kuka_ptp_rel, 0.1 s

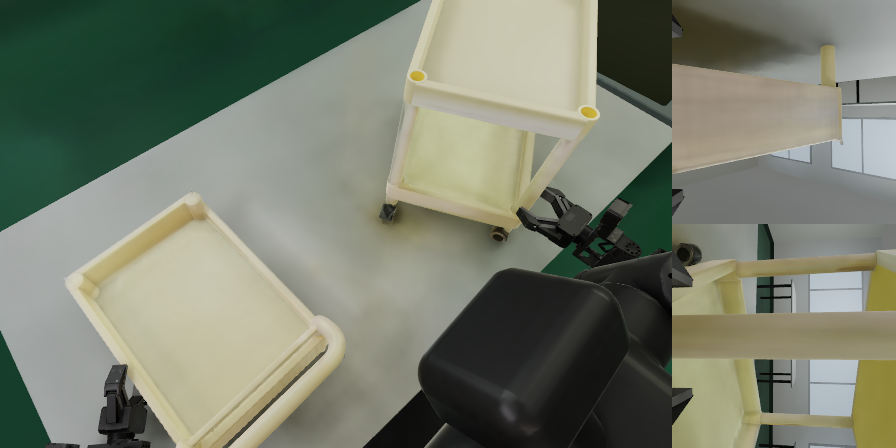R joints 67 -51 -6 -89 -61 -65 13, 209 -522 169, 100 3 -3, 3 -100 0, 74. L joints -29 49 -46 -48 125 38 -45, 525 333 98, 78 -63 1, -1 0 100, 100. Camera 112 164 980, 37 -34 -86, -68 -73 0

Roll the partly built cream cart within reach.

R: PTP_REL {A1 0.22, A2 -0.13, A3 -0.12, A4 -0.30, A5 0.09, A6 0.12, A7 -0.44}
R: GRIP(34.5)
L: PTP_REL {A1 0.31, A2 0.08, A3 0.15, A4 -0.40, A5 0.21, A6 -0.39, A7 0.30}
L: GRIP(60.0)
